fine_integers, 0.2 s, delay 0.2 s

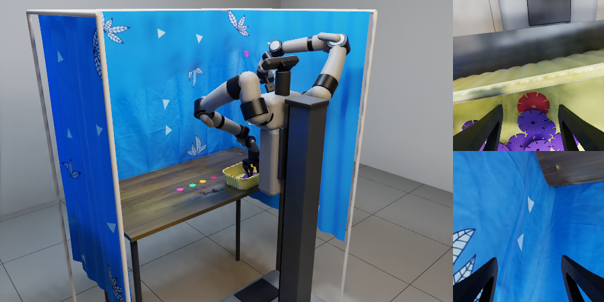R 362 -245 438, 49 -39 -78, 35 91 -24, 59. L 241 -104 24, -10 1 -99, 8 100 0, 52. Camera -1081 1152 824, 73 -59 -34, -63 -78 0
36154,-24505,43841,3599,24935,-4548,5900,24091,-10438,2447,-1286,-30345,-57,5245

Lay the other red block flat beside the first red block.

36155,-24508,43839,3596,24935,-4553,6012,23993,-10224,1300,-1327,-30348,-106,5354
